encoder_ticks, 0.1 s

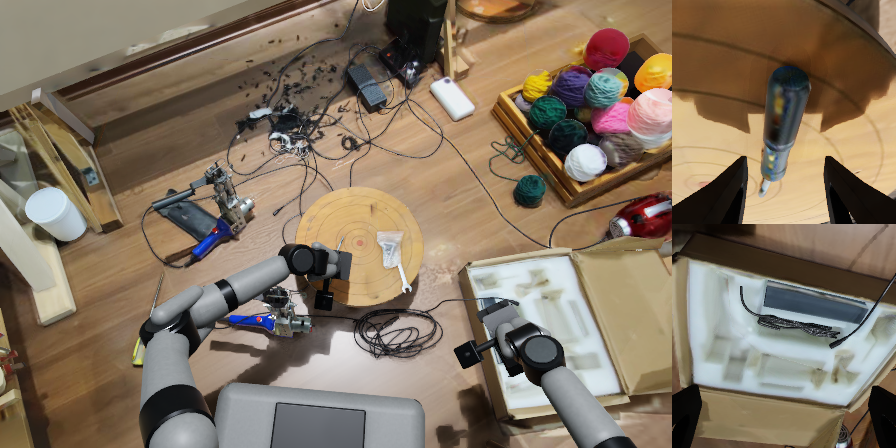R joints -68 100 -82 -127 -28 0 -60, 291 -378 325, 10 -22 -97, 90 43 -1, 89. L joints -45 22 -62 -85 -75 -33 -59, 496 -4 180, 36 -2 -93, 9 100 2, 41. Camera 61 -25 1324, 43 1 -90, 6 -100 1
1270,3185,1119,605,1733,2047,1364,89,1533,2300,1348,1084,1190,1672,1378,41

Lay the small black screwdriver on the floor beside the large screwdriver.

1270,3185,1119,605,1733,2047,1364,89,1548,2280,1347,1118,1163,1666,1401,41
